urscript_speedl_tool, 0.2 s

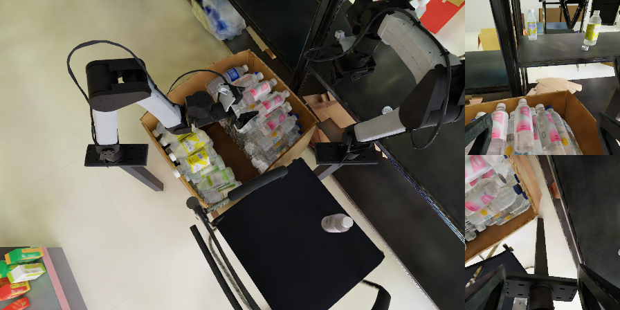R 360 683 497, 2 100 -2, 98 -2 21, 67. L 53 729 442, 89 14 43, 43 0 -90, 97. Camera 829, 0 94 33, 100 0 0

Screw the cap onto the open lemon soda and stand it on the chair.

speedl(in_tool([-0.007, 0.076, 0.006, -0.01, 0.01, 0.07]), a=5) # right
rq_move(79) # right
speedl(in_tool([0.000, 0.000, 0.000, 0.00, 0.00, 0.00]), a=5) # left
rq_move(0) # left
